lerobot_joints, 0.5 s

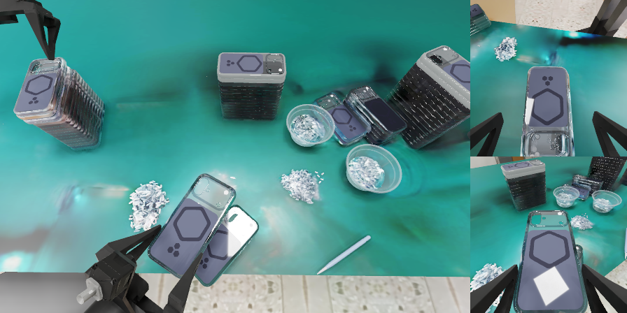R joints -20 7 22 -81 -15 11 35, 541 -45 172, 76 46 -46, 52 -85 0, 70. L joints 81 -52 -114 56 -20 -58 74, 414 392 218, -24 -66 -71, -95 32 2, 98. Camera 606 -110 512, 20 40 -90, 89 -46 -1
{"right_j1.pos": -19.9, "right_j2.pos": 7.1, "right_j3.pos": 21.9, "right_j4.pos": -81.5, "right_j5.pos": -14.9, "right_j6.pos": 10.6, "right_j7.pos": 34.8, "right_grip.pos": 70, "left_j1.pos": 81.1, "left_j2.pos": -52.1, "left_j3.pos": -113.8, "left_j4.pos": 56.3, "left_j5.pos": -20.1, "left_j6.pos": -58.3, "left_j7.pos": 73.9, "left_grip.pos": 98}

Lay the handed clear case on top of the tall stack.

{"right_j1.pos": -21.1, "right_j2.pos": 6.8, "right_j3.pos": 26.5, "right_j4.pos": -85.0, "right_j5.pos": -18.6, "right_j6.pos": 18.7, "right_j7.pos": 38.0, "right_grip.pos": 65, "left_j1.pos": 81.9, "left_j2.pos": -44.3, "left_j3.pos": -109.4, "left_j4.pos": 58.4, "left_j5.pos": -14.7, "left_j6.pos": -64.2, "left_j7.pos": 66.8, "left_grip.pos": 100}
